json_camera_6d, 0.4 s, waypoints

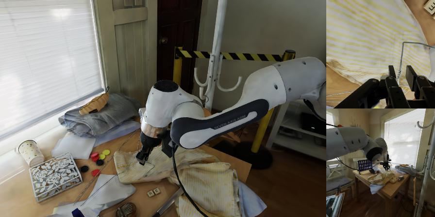R -74 198 766, -24 77 59, -40 48 -78, 23. Camera 651, 2 -85 -52
{"arm": {"position": [-0.074, 0.198, 0.766], "rotation": [0.884, 0.427, -0.192, -0.399, 0.476, -0.784], "gripper": 0.023}}

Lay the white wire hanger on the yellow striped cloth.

{"arm": {"position": [-0.078, 0.155, 0.748], "rotation": [0.879, 0.442, -0.181, -0.403, 0.483, -0.777], "gripper": 0.049}}
